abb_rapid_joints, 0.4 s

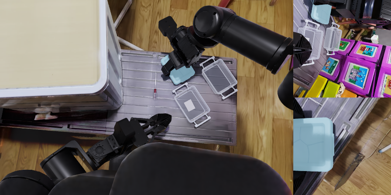R joints -75 -15 96 -65 -123 65 -42, 427 -55 16, 0 -1 -100, 58 -82 0, 90. L joints 41 38 -24 -143 10 19 -11, 212 -16 142, 51 -79 -34, -80 -58 17, 0. Camera 146 43 832, 19 2 -98, 8 -100 0
T_ROB_R: MoveAbsJ [-75.4,-15.1,96.3,-65.1,-123.3,65.5,-41.9], vmax, fine, tool0;
T_ROB_R: g_MoveTo 89.6;
T_ROB_L: MoveAbsJ [41.1,37.9,-24.1,-143.5,10.4,19.4,-11.2], vmax, fine, tool0;
T_ROB_L: g_MoveTo 0.0;

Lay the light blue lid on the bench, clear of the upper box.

T_ROB_R: MoveAbsJ [-74.3,-14.1,96.9,-63.6,-121.0,64.8,-39.8], vmax, fine, tool0;
T_ROB_R: g_MoveTo 82.5;
